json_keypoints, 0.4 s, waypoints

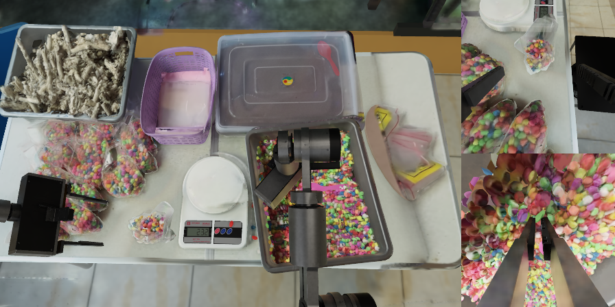R 505 -246 70, 8 -10 -99, 78 -61 13, 7. L 378 191 113, 7 -65 -76, -99 -11 0, 91. Camera 239 -195 964, 35 11 -93, 8 -99 -8
{"right": {"points": [495.0, -233.5, 188.8, 494.5, -237.5, 68.1, 515.5, -254.0, 71.6]}, "left": {"points": [369.4, 268.6, 203.8, 322.7, 184.9, 112.7, 433.3, 196.7, 113.0]}}

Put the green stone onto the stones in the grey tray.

{"right": {"points": [495.1, -233.6, 187.5, 488.8, -233.3, 65.8, 521.5, -258.9, 71.3]}, "left": {"points": [369.3, 268.5, 203.8, 322.3, 184.7, 112.7, 433.7, 196.6, 113.1]}}
